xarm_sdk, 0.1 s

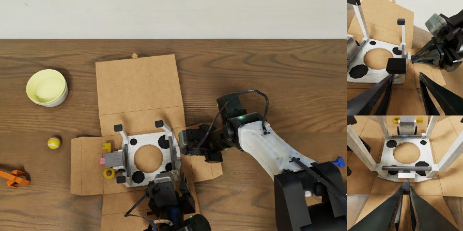R 349 -38 37, -10 70 -70, 99 14 0, 12. L 264 1 73, 89 -5 -45, 11 -94 33, 50. Camera 151 3 818, 37 0 -93, 1 -100 0
right.set_servo_cartesian([348.7, -38.4, 36.8, -179.9, -45.2, 97.9])
right.set_gripper_position(111)
left.set_servo_cartesian([263.6, 1.4, 73.1, 143.9, -56.1, 38.1])
left.set_gripper_position(456)

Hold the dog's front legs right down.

right.set_servo_cartesian([346.8, -36.4, 38.6, -180.3, -46.2, 98.8])
right.set_gripper_position(54)
left.set_servo_cartesian([230.8, 4.1, 98.0, 143.8, -54.9, 37.2])
left.set_gripper_position(458)
